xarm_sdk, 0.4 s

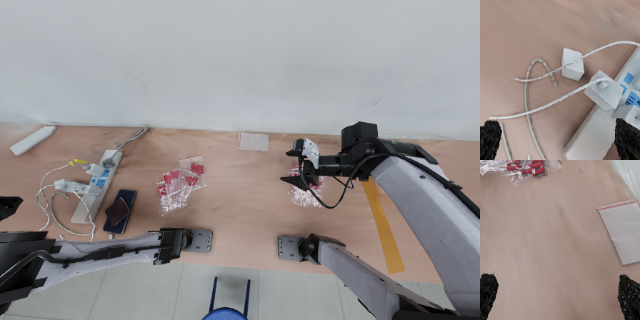R 248 -123 162, 20 76 -62, 97 -26 -1, 93. L 56 692 183, 49 43 -75, 67 -75 1, 85. Camera 71 16 573, 42 4 -91, 7 -100 -1
right.set_servo_cartesian([248.4, -122.8, 162.3, -178.9, -51.7, 74.0])
right.set_gripper_position(842)
left.set_servo_cartesian([55.7, 691.9, 183.0, 179.3, -41.1, 42.2])
left.set_gripper_position(767)

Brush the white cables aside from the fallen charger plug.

right.set_servo_cartesian([248.2, -122.8, 162.3, -178.9, -51.7, 74.0])
right.set_gripper_position(850)
left.set_servo_cartesian([97.7, 703.8, 181.6, 179.4, -36.7, 45.3])
left.set_gripper_position(777)
